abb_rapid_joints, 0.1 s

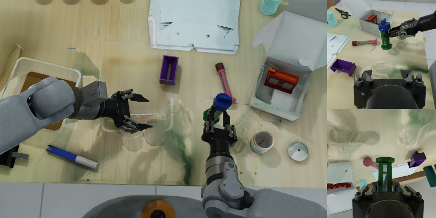R joints -34 38 -53 119 -112 -21 -67, 476 -161 114, 90 -4 -43, 14 97 22, 34. L joints -9 -34 67 -103 -54 21 30, 450 32 146, 13 -70 -70, -98 -18 0, 72. Camera 91 -19 1251, 32 1 -95, 3 -100 0
T_ROB_R: MoveAbsJ [-34.3,37.7,-53.1,119.1,-112.1,-20.7,-66.8], vmax, fine, tool0;
T_ROB_R: g_MoveTo 33.9;
T_ROB_L: MoveAbsJ [-9.1,-34.2,67.1,-102.8,-53.9,20.9,30.3], vmax, fine, tool0;
T_ROB_L: g_MoveTo 71.8;

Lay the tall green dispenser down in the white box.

T_ROB_R: MoveAbsJ [-32.4,36.8,-48.0,121.7,-101.7,-21.5,-68.7], vmax, fine, tool0;
T_ROB_R: g_MoveTo 0.0;
T_ROB_L: g_MoveTo 71.9;
